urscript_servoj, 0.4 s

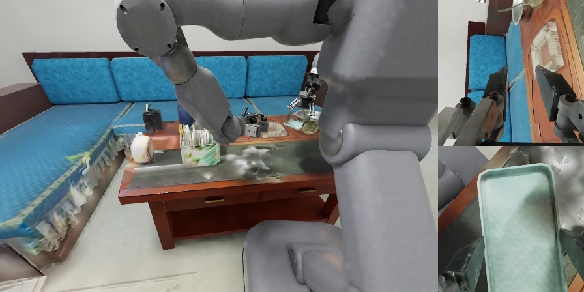R joints 43 72 -102 96 43 9 -43, 311 64 202, -36 36 -86, 59 80 9, 73. L joints 136 -21 -36 -117 52 -2 -41, 270 232 227, 80 -57 -21, -23 4 -97, 27. Camera -485 389 550, 85 5 -53, 6 -100 0
servoj([0.7497, 1.2608, -1.7840, 1.6798, 0.7524, 0.1521, -0.7576]) # right
rq_move(43) # right
servoj([2.3808, -0.3709, -0.6331, -2.0501, 0.9118, -0.0341, -0.7204]) # left
rq_move(176) # left

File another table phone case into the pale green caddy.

servoj([0.7318, 1.3325, -1.7073, 1.5471, 0.6484, 0.3787, -0.9219]) # right
rq_move(83) # right
servoj([1.9897, -0.1930, -0.3651, -2.0521, 1.1222, -0.2519, -0.6435]) # left
rq_move(177) # left
